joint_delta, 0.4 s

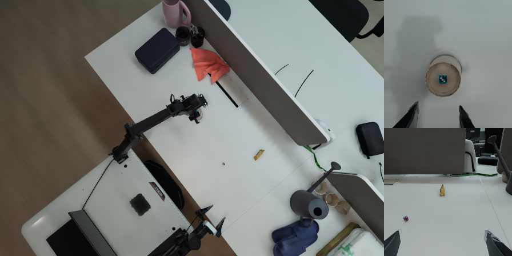R joints 1 1 1 0 -5 2, 246 -288 156, 100 9 -4, 9 -100 -4, 88. L joints -11 124 131 -72 -1 0, 502 213 165, 37 -7 -93, -18 -98 0, 40. Camera 313 4 1383, 9 11 -99, 77 -64 0

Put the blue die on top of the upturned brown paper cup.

L499488525460498500501
